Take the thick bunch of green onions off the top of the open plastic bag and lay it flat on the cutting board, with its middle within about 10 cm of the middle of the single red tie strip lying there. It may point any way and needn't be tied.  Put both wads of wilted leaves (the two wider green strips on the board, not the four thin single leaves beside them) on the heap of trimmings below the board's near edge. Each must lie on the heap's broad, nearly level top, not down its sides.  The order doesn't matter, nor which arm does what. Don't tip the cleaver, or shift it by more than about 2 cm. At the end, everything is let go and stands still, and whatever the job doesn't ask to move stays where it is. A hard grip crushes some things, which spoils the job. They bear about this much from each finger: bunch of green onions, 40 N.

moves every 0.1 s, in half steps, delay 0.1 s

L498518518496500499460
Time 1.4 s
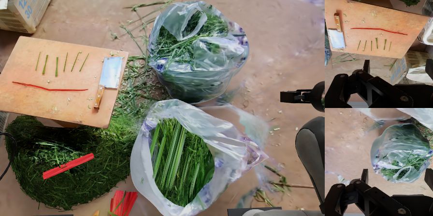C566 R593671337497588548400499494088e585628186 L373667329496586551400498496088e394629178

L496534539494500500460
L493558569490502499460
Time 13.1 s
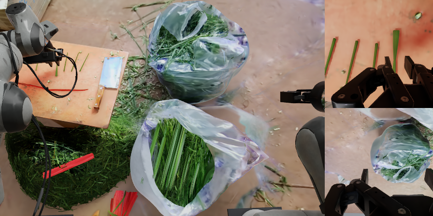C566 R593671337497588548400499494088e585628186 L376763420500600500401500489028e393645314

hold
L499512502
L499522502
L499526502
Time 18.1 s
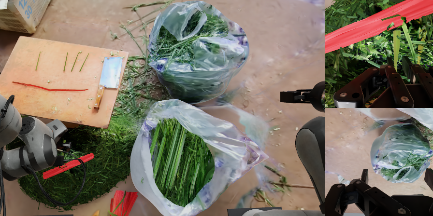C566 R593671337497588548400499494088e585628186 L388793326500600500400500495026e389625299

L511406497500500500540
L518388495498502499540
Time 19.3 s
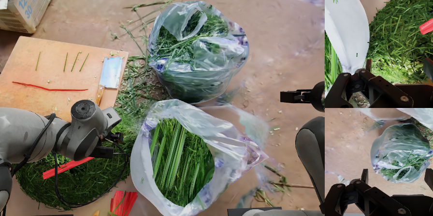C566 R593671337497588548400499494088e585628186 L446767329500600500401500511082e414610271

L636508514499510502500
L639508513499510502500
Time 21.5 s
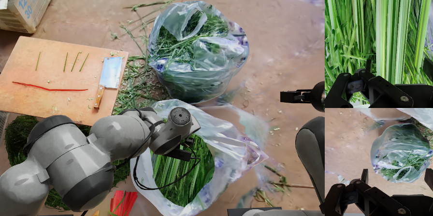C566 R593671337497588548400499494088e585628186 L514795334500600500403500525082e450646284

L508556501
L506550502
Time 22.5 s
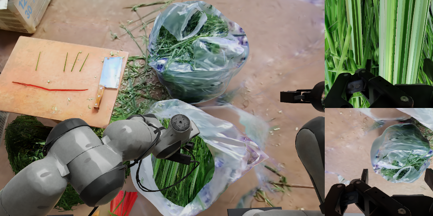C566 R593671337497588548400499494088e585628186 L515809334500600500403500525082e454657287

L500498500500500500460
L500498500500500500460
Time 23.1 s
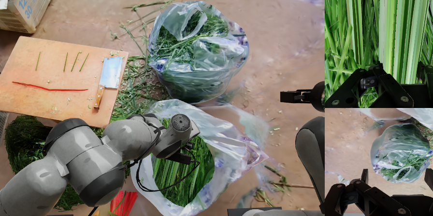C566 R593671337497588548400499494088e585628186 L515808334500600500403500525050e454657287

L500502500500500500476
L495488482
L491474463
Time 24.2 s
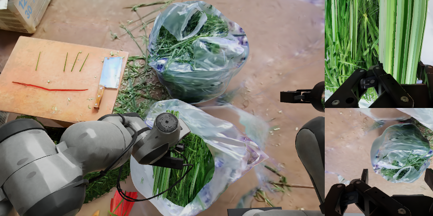C566 R593671337497588548400499494088e585628186 L501773323500600500401500514050e439624274

L426382529499476502490
L413392535500472500490
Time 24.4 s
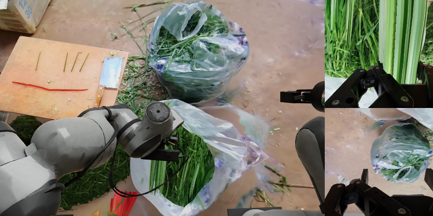C566 R593671337497588548400499494088e585628186 L495761327500600500400500506050e430616270

L395414546500468500490
L387430552500464500490
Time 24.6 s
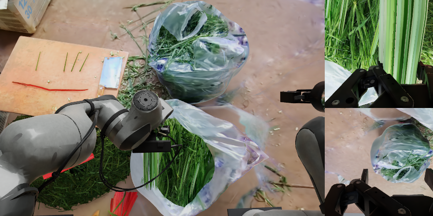C566 R593671337497588548400499494088e585628186 L485750331500600500400500494050e422611266

L378456553497462501490
L379472558500460500490
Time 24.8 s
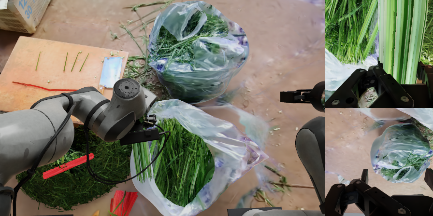C566 R593671337497588548400499494088e585628186 L473744337500600500402500480050e414607264

L375486557500460500490
L375490557500460500490
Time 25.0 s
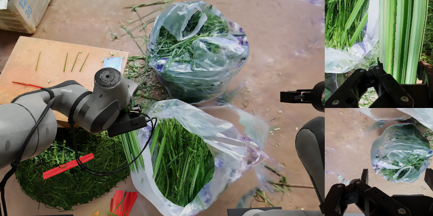C566 R593671337497588548400499494088e585628186 L460743343500600500406500465050e410606264

L374492558500458500490
L376492559500458500490
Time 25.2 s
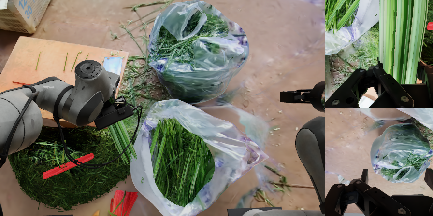C566 R593671337497588548400499494088e585628186 L446742349499600500413499451050e406605264

L379492558501458498490
L380492560501458498490
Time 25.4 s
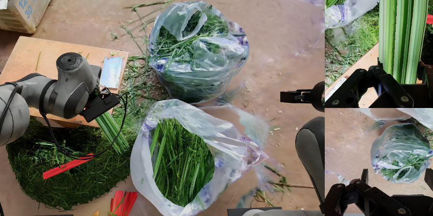C566 R593671337497588548400499494088e585628186 L433742356499600500422500438050e404605266

L377494562498460499490
L377496562498460499490
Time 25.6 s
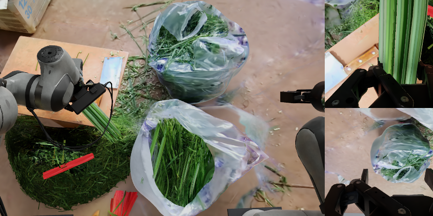C566 R593671337497588548400499494088e585628186 L420741362500600500432500426050e402606268

L379494564498458499490
L379494562500458500490
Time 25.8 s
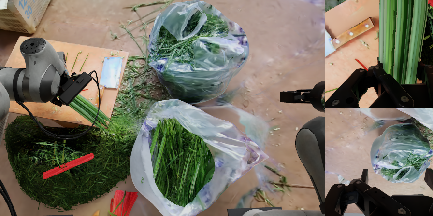C566 R593671337497588548400499494088e585628186 L406741368500600500445500417050e401607272

L379494562500458500490
L379494564501458498490
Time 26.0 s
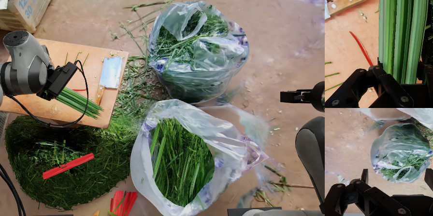C566 R593671337497588548400499494088e585628186 L393741374499600500459500409050e400609276

L382514561499462497490
L388534561499464497490
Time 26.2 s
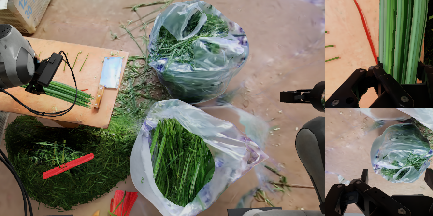C566 R593671337497588548400499494088e585628186 L380741380500600500473500404050e399612282

L420568548500474500490
L446584537500484500490
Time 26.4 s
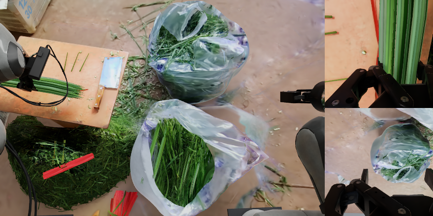C566 R593671337497588548400499494088e585628186 L368746386499600500485499401050e399617290

L479584520501494498490
L487572515
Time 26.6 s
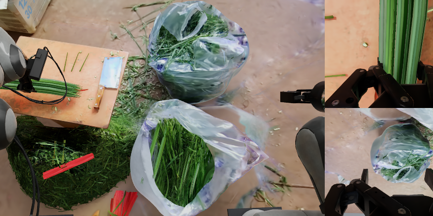C566 R593671337497588548400499494088e585628186 L364756388499600499490499401050e399623297

L495548509
L498534508
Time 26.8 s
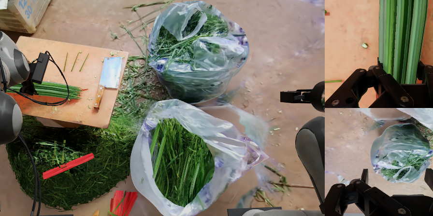C566 R593671337497588548400499494088e585628186 L363763389499600499490499400050e398627301

L500516506
L500502506
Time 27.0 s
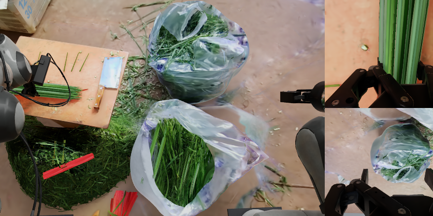C566 R593671337497588548400499494088e585628186 L362766389500600499490499400050e398629303

L501496504
L501496503
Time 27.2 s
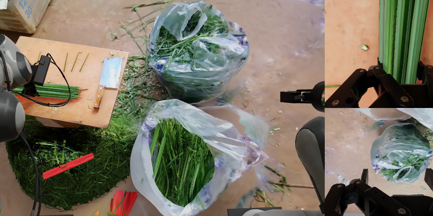C566 R593671337497588548400499494088e585628186 L362767389500600499490499400050e398629303

L501498503
L501498503
L501498503
hold
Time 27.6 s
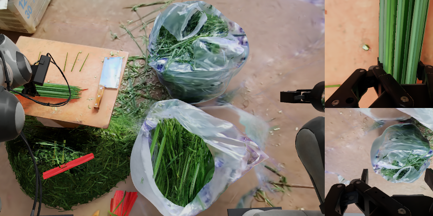C566 R593671337497588548400499494088e585628186 L362767390500600500490500400050e398630303

hold
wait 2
L500498500500500500533
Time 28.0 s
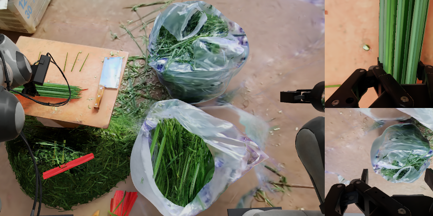C566 R593671337497588548400499494088e585628186 L362767390500600500490500400050e398630303

L500498500500500500533
L500498500500500500533
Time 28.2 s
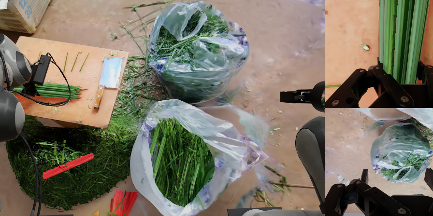C566 R593671337497588548400499494088e585628186 L362766390500600500490500400055e398629303

L501498498500500500524
L499480497500500500515
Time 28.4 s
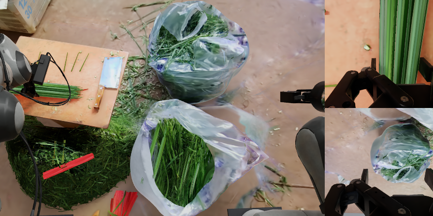C566 R593671337497588548400499494088e585628186 L362766390500600500490500400073e398629303

L501460498500500500505
L499430497
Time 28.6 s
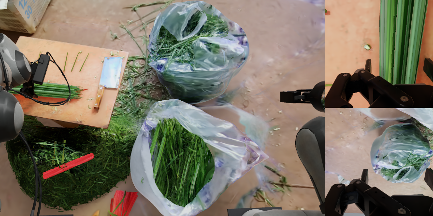C566 R593671337497588548400499494088e585628186 L362764390501600500490500400083e397628302

L499418496
L499416496
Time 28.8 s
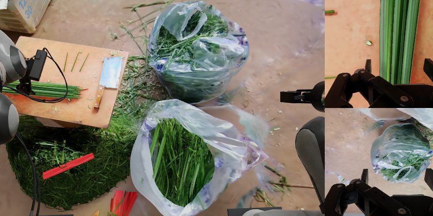C566 R593671337497588548400499494088e585628186 L362756390501600500490500401083e397624298

L499418496
L499434496
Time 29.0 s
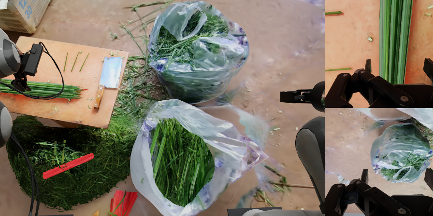C566 R593671337497588548400499494088e585628186 L362747390501600500490500401083e397620294

L501448496
L501476498
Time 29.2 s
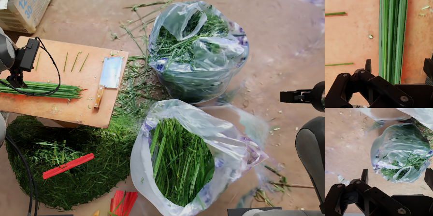C566 R593671337497588548400499494088e585628186 L362741390501600500490500401083e396618291

L500494500
L498504499
